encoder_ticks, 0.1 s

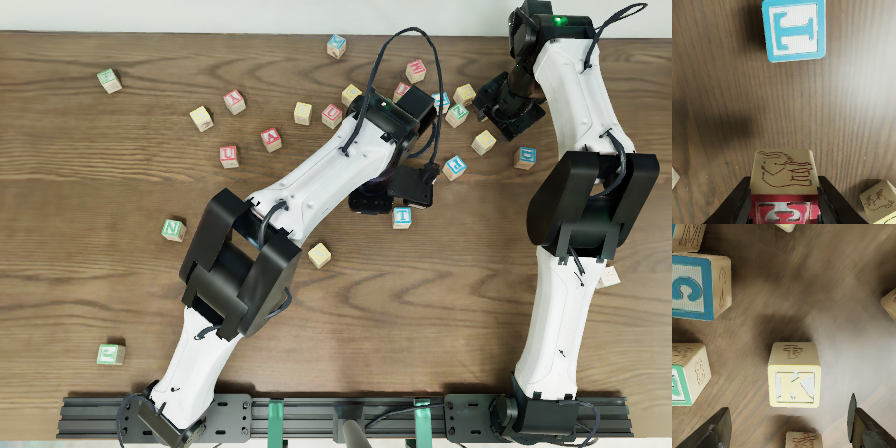R joints -3 145 135 -77 0 52, 499 -273 69, 4 -1 -100, -81 -59 -3, 53. L joints -40 131 113 -70 0 55, 348 -36 78, 2 -1 -100, -100 8 -2, 29. Camera 62 34 787, 32 -2 -95, 0 -100 2
2016,3692,3580,1167,2046,2636,53,1597,3537,3329,1247,2053,2678,29

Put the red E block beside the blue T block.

2016,3692,3580,1167,2046,2636,54,1573,3532,3335,1258,2049,2615,19
